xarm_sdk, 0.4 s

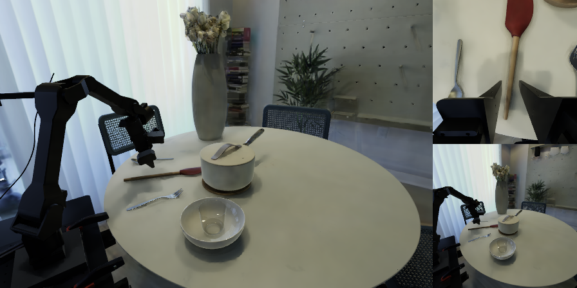R 349 244 66, 27 1 -96, -24 -97 -8, 30. Camera 104 -575 488, 52 76 -39, 83 -56 -1
arm.set_servo_cartesian([348.9, 243.6, 66.0, -175.2, -15.3, -14.9])
arm.set_gripper_position(296)

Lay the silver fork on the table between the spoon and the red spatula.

arm.set_servo_cartesian([303.2, 130.8, 66.1, -179.0, -9.7, -8.7])
arm.set_gripper_position(293)
